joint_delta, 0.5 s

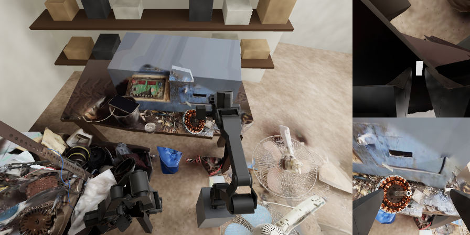R joints 0 69 73 -44 0 0, 348 -151 279, 77 0 -64, 0 -100 -1, 86. L joints 102 87 23 -21 9 -119, -14 341 -57, 13 12 -98, -65 76 0, 17. Camera -174 36 981, 57 -1 -82, -6 -100 -3

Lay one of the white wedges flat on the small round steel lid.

R500500500500500500501 L500500499499501498491
